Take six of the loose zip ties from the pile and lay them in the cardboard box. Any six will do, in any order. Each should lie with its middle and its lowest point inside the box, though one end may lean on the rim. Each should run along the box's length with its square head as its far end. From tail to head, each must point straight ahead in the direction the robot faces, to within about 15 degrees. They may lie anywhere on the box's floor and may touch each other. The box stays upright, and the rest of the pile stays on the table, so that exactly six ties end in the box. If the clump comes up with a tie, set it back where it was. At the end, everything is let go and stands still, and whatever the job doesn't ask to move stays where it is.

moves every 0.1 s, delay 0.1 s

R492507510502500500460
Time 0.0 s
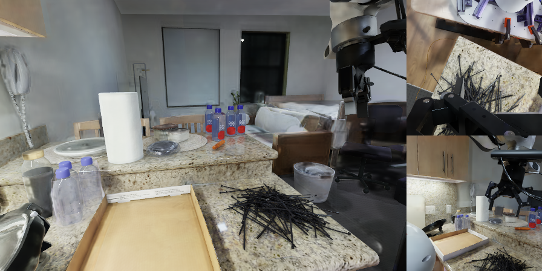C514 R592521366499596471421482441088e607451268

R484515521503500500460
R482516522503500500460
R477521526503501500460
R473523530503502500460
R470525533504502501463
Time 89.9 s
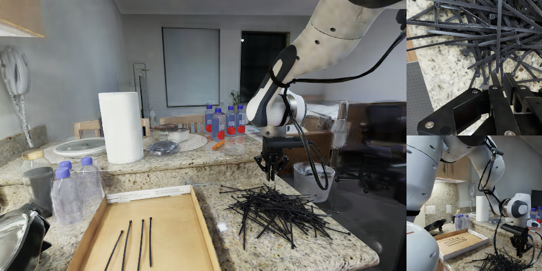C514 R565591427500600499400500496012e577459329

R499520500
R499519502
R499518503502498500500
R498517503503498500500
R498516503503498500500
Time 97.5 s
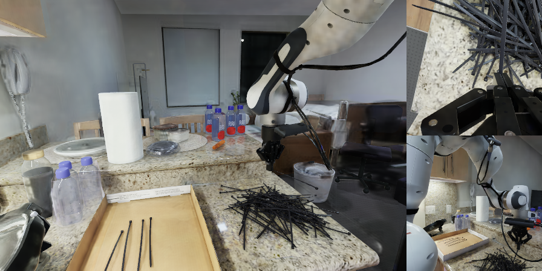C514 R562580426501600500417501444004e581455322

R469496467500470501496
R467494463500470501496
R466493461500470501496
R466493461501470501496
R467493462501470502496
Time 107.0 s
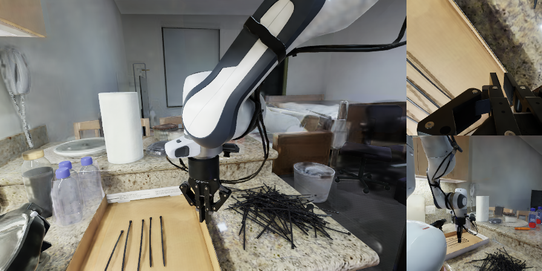C514 R503583360501600496588497453013e578449300

R529499520503521501500
R532499521503523501500
R525498518503519502500
R529499521503521502500
R532499522503523501500
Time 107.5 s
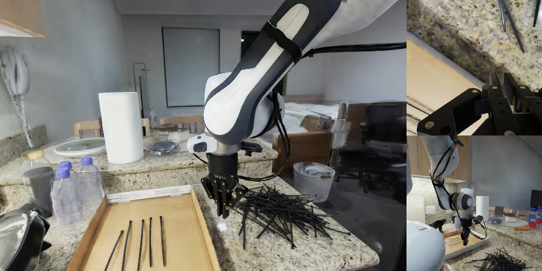C514 R514583366501600497575497434013e582448298

R526498519503519501500
R529498521503520501500
R532498523504523501500
R526499520504519501500
R530499522504520501500
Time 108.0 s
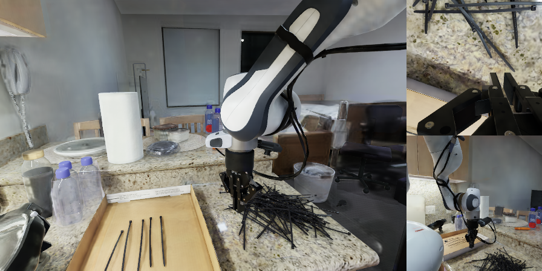C514 R526583371500600497556497417013e585448297

R534499523503522500500
R527499520503519500500
R531499523504520500500
R534499524504522499500
R528499521504518499500
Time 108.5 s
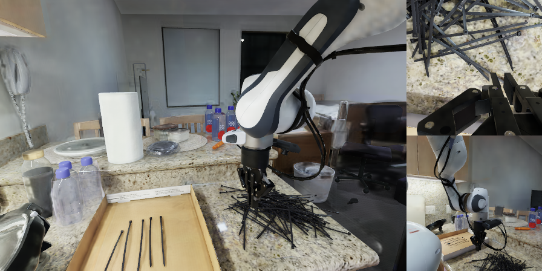C514 R537583377499600496535497406013e587448297

R533499523504520499500
R536499525504522499500
R530499522504518499500
R532501523504519499500
R530503522504519498500
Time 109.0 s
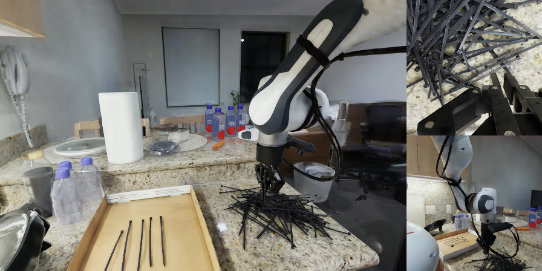C514 R548584383498600497513497401013e588448297

R528504521504518498500
R526506521503518498500
R523508519503517498500
R519509518503515498500
R516509517503513498500
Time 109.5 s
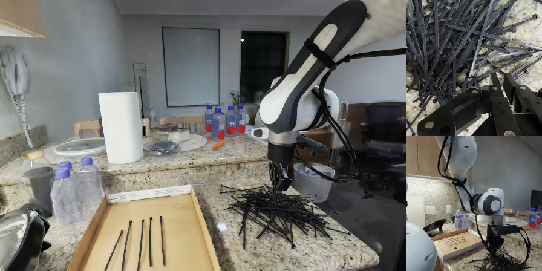C514 R557584386498600497492497400013e589448298

R513508516503510498500
R511508515503511497500
R511508515503512497500
R511508515503514497500
R511509515502514498500
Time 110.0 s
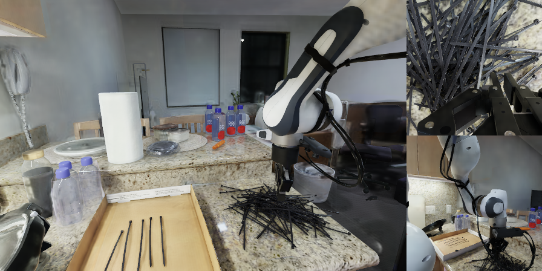C514 R560586388498600498479497402013e589448300

R509508514502511498500
R507506514502508498500
R505504513503505498500
R503503513503503498500
R503502513503502498500
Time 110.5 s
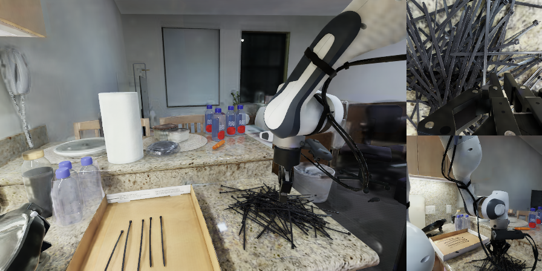C514 R561588388499600497471497404013e588448301

R503502513503502498500
R503502511502501498500
R503502509
R501501506
R500501503
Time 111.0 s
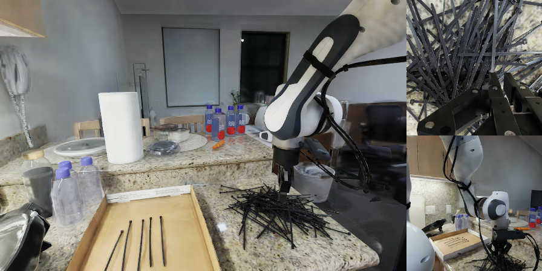C514 R562588391500600500469500405013e588448303

hold
hold
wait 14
R500506499
R500513498
R500513499
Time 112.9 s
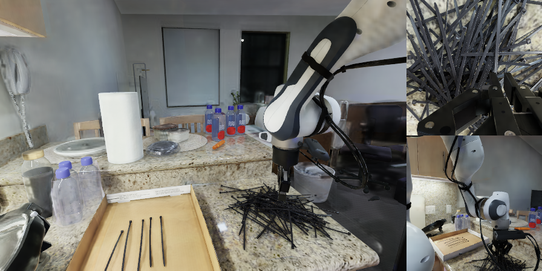C514 R562589392501600500469500405013e587449304

R500518499
R500519500
R500519501
R499519501
R499517501
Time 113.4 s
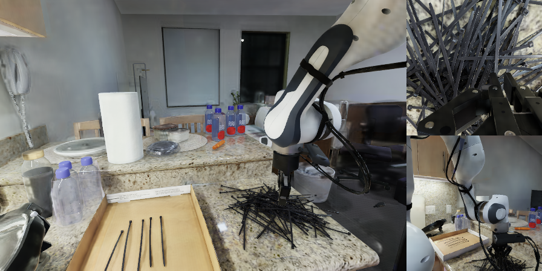C514 R563593391501600500470500405013e586449306

R499516501
R499516501
R499515501
R499512501
R499510501
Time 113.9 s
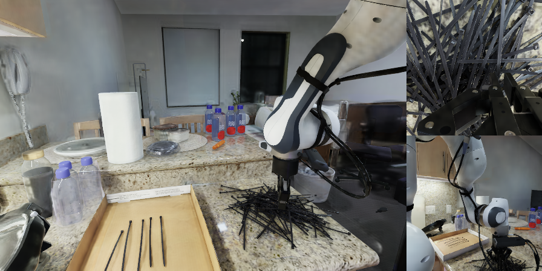C514 R563597391501600500470500405013e585450309

R499507501
R499506501
R499506501
R499506501
R499505501
R499504500
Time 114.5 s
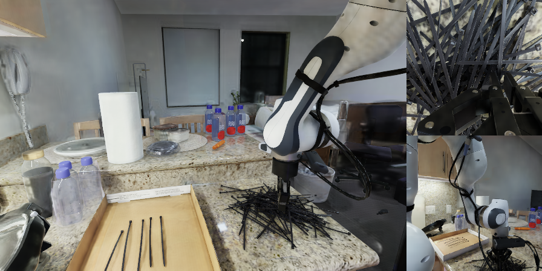C514 R563598391501600500470500405013e585450311

R499502501
hold
hold
hold
hold
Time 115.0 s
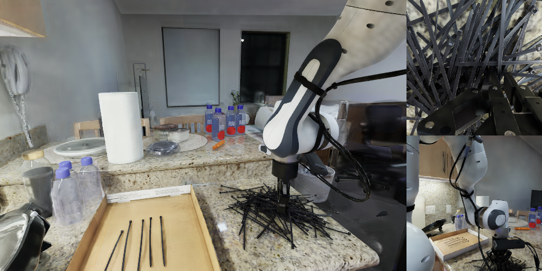C514 R562599391501600500469500405013e584450312

hold
hold
hold
hold
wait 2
R501500499500501500487
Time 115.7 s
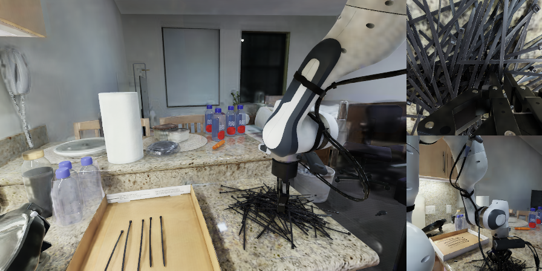C514 R562598392500600500470500405013e584450312

R501500499500501500487
R501500499500501500489
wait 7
R500492499
R500484499
R500466499
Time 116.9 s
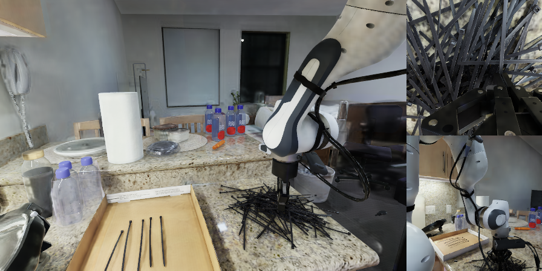C514 R562598392500600500469500405004e585450310

R500450499
R500441499
R501440499
R502456498
R503474497
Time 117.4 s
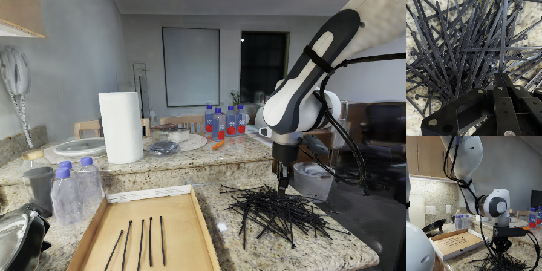C514 R561582392499600500469500405004e589448300

R504488497
R504496498
R504499498
R504499499
R504498499
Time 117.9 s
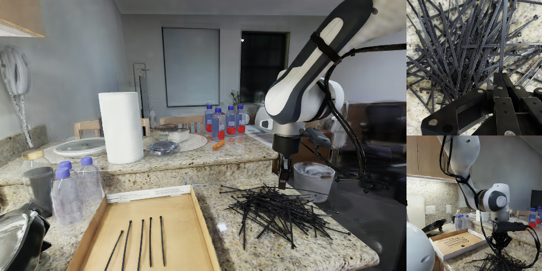C514 R562579392499600500469500405004e590447296

R503498500
R502498500
R501498500
R500498500
hold
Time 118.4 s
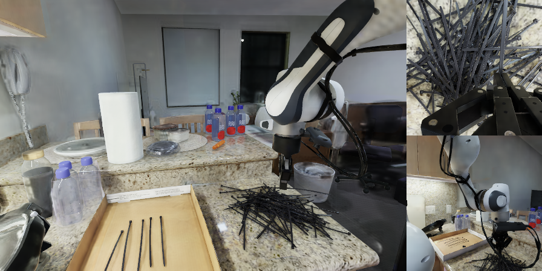C514 R562579391500600500469500405004e591447296

hold
hold
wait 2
R485500498500505500496
R470501496500511501496
R468501495500511501496
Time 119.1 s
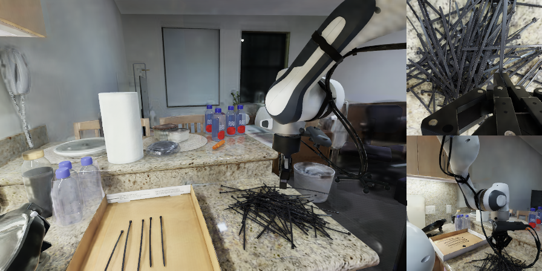C514 R561579391500600500465500406004e590447296

R459501495500511501496
R455501496499511501496
R449502496499513501496
R456503498499510501496
R454505497498511502496
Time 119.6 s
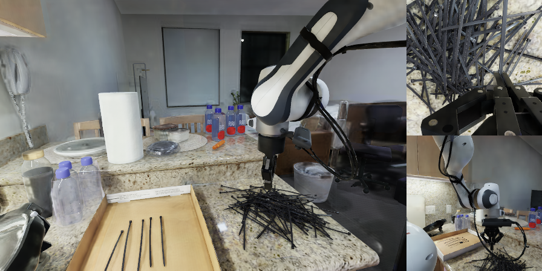C514 R546577388501600502452502412004e588447296

R453506497498512502496
R449506496498513502496
R455506497498510502496
R453506496498511502496
R452506496497512502496
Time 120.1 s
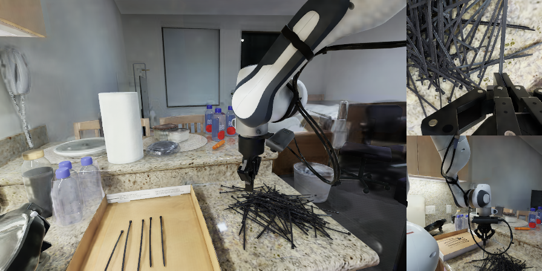C514 R532577387500600503441503419004e584448299

R447506495497513502496
R454506496497510501496
R452507496497511501496
R451507496498511501496
R447507496498512501496
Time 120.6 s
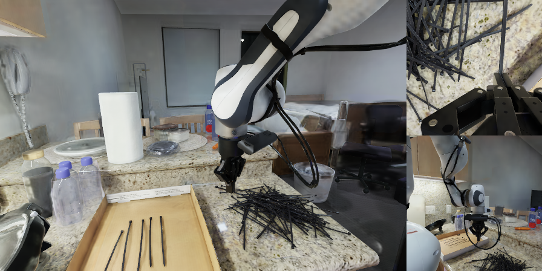C514 R517577385500600503430502428004e580449303

R455507496498510501496
R455507497498510500496
R454508497498511500496
R449508497498512500496
R456508497498510500496
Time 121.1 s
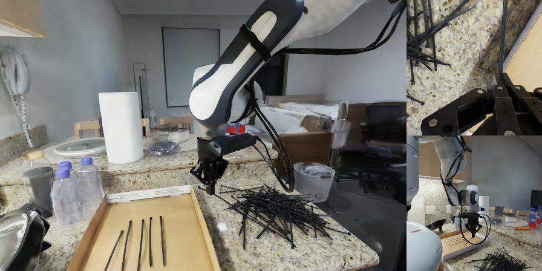C514 R501577383499600503421501439004e575451308

R455512497498510500496
R453515497498511500496
R449518496499512500496
R457517496498509500496
R461527496498510500496
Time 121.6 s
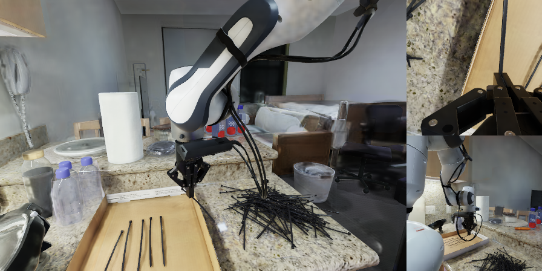C514 R486579381499600504413500451004e568455313

R466536498498511500496
R468541499498512500496
R471537500499509500496
R477537502499509501496
R482534503500509501496
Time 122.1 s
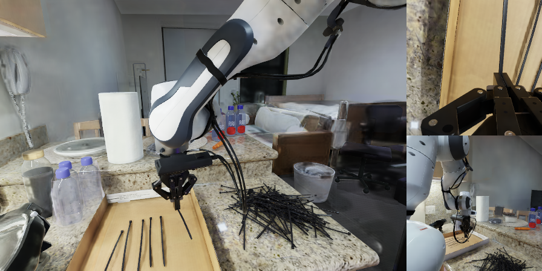C514 R478588379500600502407501462004e561459319

R487531504500509501496
R489528504500508501496
R489525503500507502496
R490520503500505502496
R491519502501503502496
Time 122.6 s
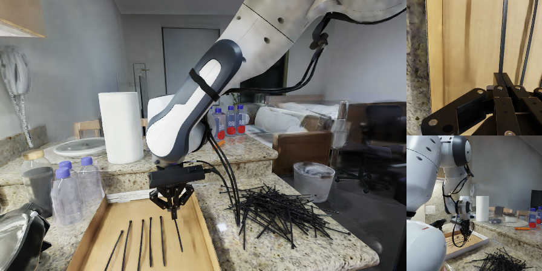C514 R476595379501600502404501472004e557463322

R492518502
R492519501
R493519501
R493518501
R494515501
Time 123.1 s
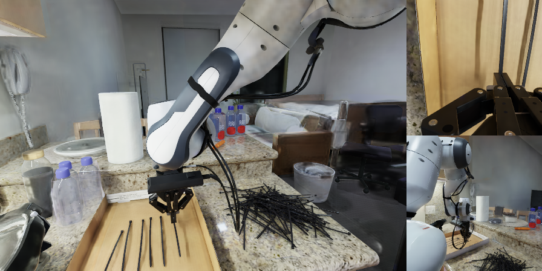C514 R476598380501600503404501473004e556464323

R494512501
R493511501
R493510501
R493510501
R494509500
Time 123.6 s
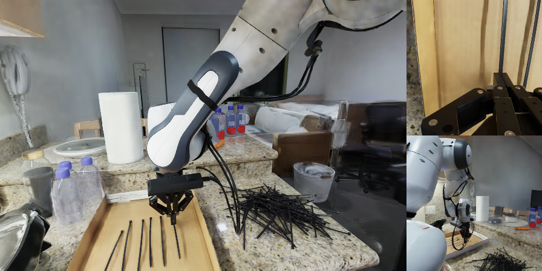C514 R475600380500600503404501473004e555465324

R496507500
R498503501
hold
hold
hold
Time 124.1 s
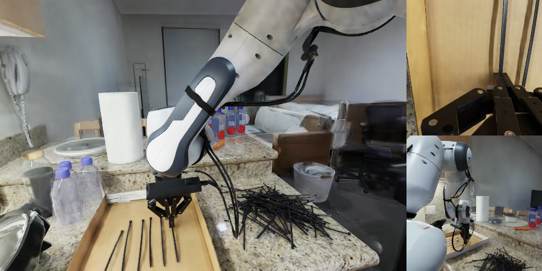C514 R474602380499600503404500473004e554466325

hold
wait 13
R501499499499500500515
R501499499499500500515
R501499499499500500514
R501499499499500500505
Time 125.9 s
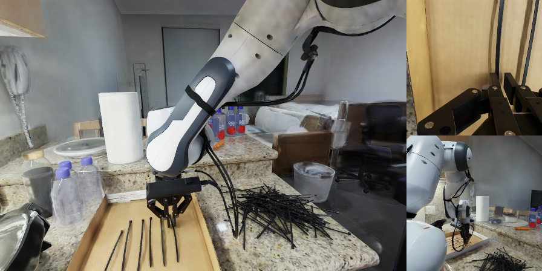C514 R474602380499600503404500473019e554466325

hold
hold
hold
hold
hold
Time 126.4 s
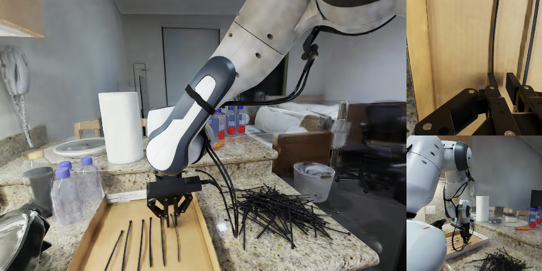C514 R475601380499600503404500473018e554466325

hold
hold
R499491499
R500481499
R500463500
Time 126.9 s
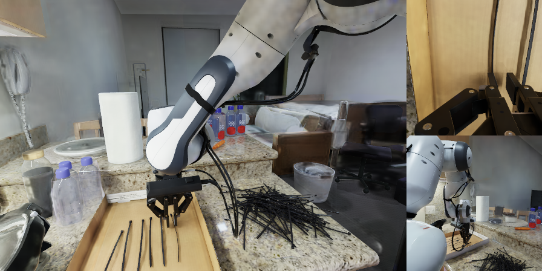C514 R474600380499600502404500473018e555465324

R500448500
R500436501500500499540
R499431501499500499540
R499434501499500500540
R499440502499500500540
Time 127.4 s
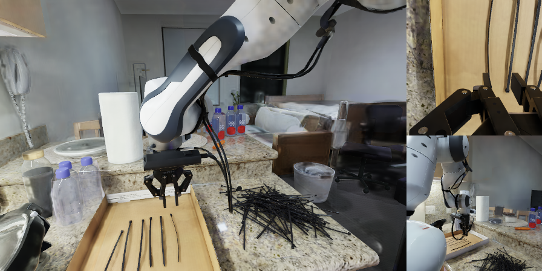C514 R475578379500600501404500473040e561459318

R499452503499500500540
R498461503499500500539
R497478504499501500530
R497490504499501500521
R497499504500501500511
